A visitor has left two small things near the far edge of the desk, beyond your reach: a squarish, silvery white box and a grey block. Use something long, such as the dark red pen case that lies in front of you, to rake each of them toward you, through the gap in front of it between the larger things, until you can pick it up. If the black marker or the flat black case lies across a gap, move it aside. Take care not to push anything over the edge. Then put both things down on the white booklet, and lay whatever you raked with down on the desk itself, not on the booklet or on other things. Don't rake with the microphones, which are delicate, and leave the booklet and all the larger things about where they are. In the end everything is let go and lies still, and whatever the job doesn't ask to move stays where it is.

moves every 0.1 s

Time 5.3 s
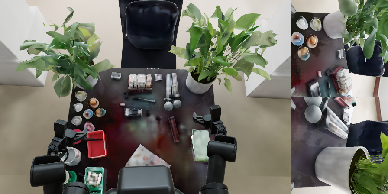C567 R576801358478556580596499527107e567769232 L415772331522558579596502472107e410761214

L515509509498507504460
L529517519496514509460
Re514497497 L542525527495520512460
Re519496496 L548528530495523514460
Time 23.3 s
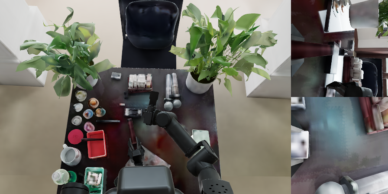C567 R508831360507594533598500481043e557757281 L480827322478531593597500523029e436771225

hold
hold
hold
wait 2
R502487495500499500490 L499481500495500502490
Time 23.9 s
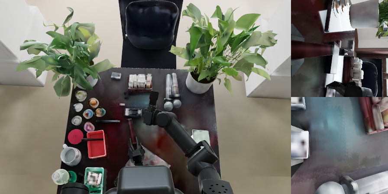C567 R508830359507594533598499481043e559758280 L480827322478532592597502523029e434771225

R504473491500498500490 L497462500491500503490
R516473478501492501490 L493453508489503508490
R525479464501487501490 L487459515485507515490
R532486456500486499490 L483465523486508519490e480500527
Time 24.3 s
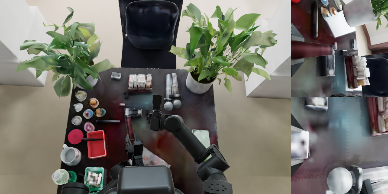C567 R513820348502594534600500494043e571759273 L476813325476547585596523514029e425769226

R529486456500486500490e550496475 L483470527488509520490
R524489464500488500490 L483475528489510520490
R520493471500490499490 L482476528489509520490
R509496484500495500490 L482478529489509521490
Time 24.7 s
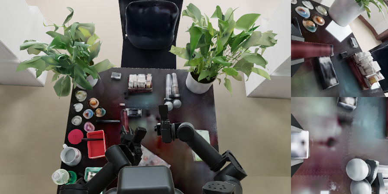C567 R521816335497594534600500510043e585758265 L469805334472555578585553492029e423770241

R505499495 L483478531490510520490
L482481534491511521490
R502500501 L481485536491512521490
R502500501 L481489539493514521490
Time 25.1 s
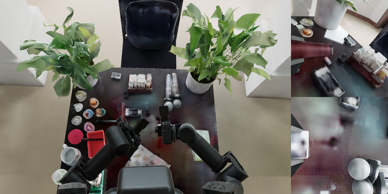C567 R522816334496594534599500510043e586758264 L464800345470559575563571470029e423765262

R502500501 L473491545495516524490e463452577
R502500501e505495504 L471490549497516524490
Re505495505 L478494544496517523490
L477494544497517523490
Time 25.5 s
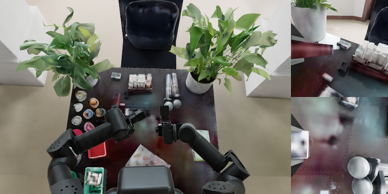C567 R522816334497594534600500510043e587757265 L455799362471555578529583452029e412745288

L477494543498517522490
L479493537498515520490
L482493531498512517490e503452529
L490494519500507509490e504471517
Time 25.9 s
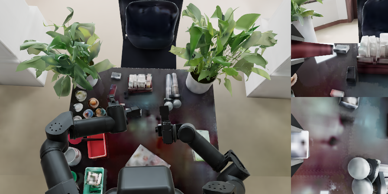C567 R522816334496594534600500510043e587757265 L449798375474552582499584446029e411727301

L495495509501502504490
L498499502
hold
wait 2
R497501482500495500490 L500502516
